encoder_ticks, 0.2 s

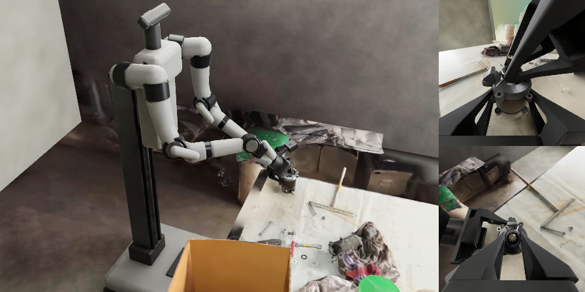R joints -10 5 -33 -91 -5 45 -22, 570 77 106, 46 54 -71, 77 -64 0, 29. L joints 6 9 -3 -69 1 -25 -43, 565 85 59, 70 -70 -14, -71 -70 0, 60. Torso joints 720. Base. Camera 900 -1439 1274, -32 76 -56, 92 39 0
1940,2108,1668,1018,1990,2563,1794,29,2118,2154,2013,1268,2062,1768,1559,60,720,0,0,2048

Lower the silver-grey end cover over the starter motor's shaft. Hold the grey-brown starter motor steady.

1940,2108,1668,1018,1990,2562,1794,18,2118,2154,2013,1268,2062,1768,1559,50,720,0,0,2048
